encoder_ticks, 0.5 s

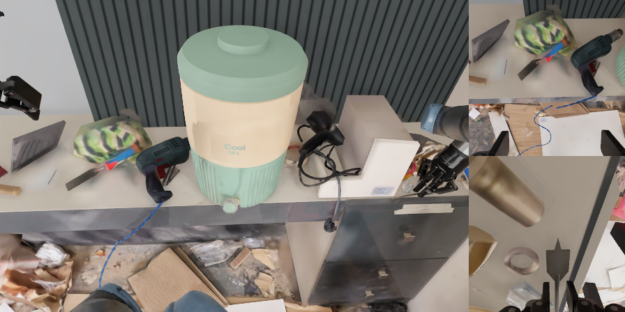R joints -115 -132 -80 -75 110 50, 558 -615 15, -10 43 -90, -98 -20 2, 20. L joints -44 -53 -110 -87 70 41, 371 367 428, 47 -1 -88, 1 -100 2, 88. Camera -109 0 774, 74 -4 -68, -3 -100 3
735,546,1133,1197,3300,2621,20,1548,1442,792,1062,2844,2520,88

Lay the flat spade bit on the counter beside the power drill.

734,550,1134,1196,3301,2620,0,1548,1442,792,1062,2844,2520,88
